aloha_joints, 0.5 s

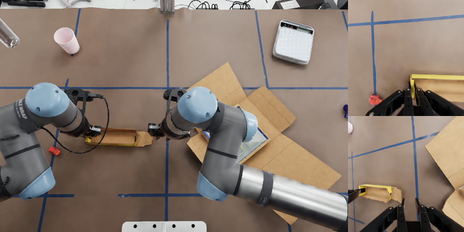R joints 25 -50 86 -67 110 81, 387 8 55, 1 29 -96, -5 -95 -29, 35. L joints -32 -110 -99 -100 -110 -63, 401 271 24, 0 4 -100, -5 -100 -4, 10. Camera 189 -20 792, 35 -1 -94, -1 -100 1
[-0.557, -1.927, -1.735, -1.738, -1.925, -1.098, 0.11, 0.438, -0.877, 1.505, -1.165, 1.912, 1.422, 0.40]

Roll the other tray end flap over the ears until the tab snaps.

[-0.557, -1.927, -1.735, -1.738, -1.925, -1.098, 0.00, 0.422, -0.864, 1.398, -1.016, 1.904, 1.454, 0.39]
